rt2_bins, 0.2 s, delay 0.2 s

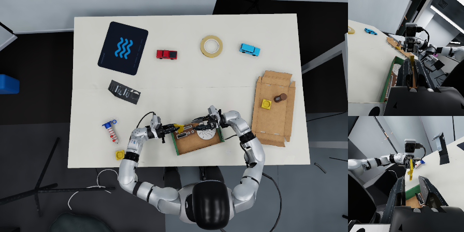R 297 19 168, -13 99 2, 84 12 -52, 28. L 290 94 165, 18 -98 3, -82 -13 55, 6. Camera 224 109 1222, 11 0 -99, -4 -100 0

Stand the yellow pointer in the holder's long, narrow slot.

0 127 135 128 129 131 130 166 128 128 128 128 128 128 255
